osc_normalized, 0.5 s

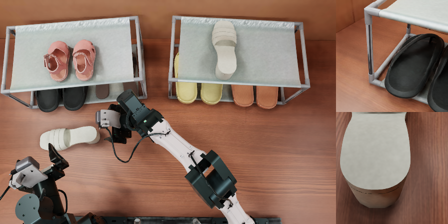R 344 226 103, -6 80 -60, 100 8 1, 89. L 225 391 254, 85 49 -21, 50 -86 1, 93. Camera 152 6 969, 28 0 -96, 1 -100 0

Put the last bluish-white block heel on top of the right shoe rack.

[0.002, 0.002, 0.000, 0.000, 0.002, -0.007, -0.92, 0.000, 0.000, 0.000, 0.000, 0.000, 0.000, -1.00]
